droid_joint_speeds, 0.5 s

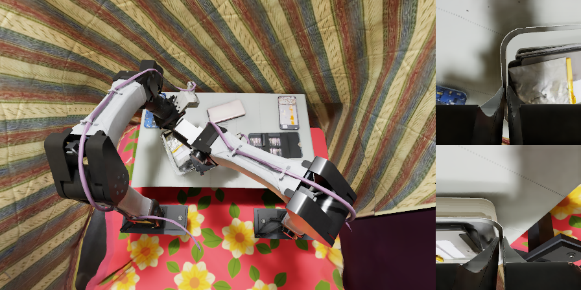R joints 56 101 73 -55 -1 118, 172 85 66, 4 9 -99, -88 -46 -8, 4. L joints -3 102 76 -62 21 60, 311 184 74, 2 -36 -93, -89 -43 15, 3. Camera 43 0 714, 30 3 -95, 3 -100 -2

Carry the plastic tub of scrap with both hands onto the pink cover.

[-0.01, 0.00, 0.00, 0.00, 0.00, 0.00, 1.00, -0.01, 0.00, 0.00, 0.00, 0.01, -0.01, 1.00]
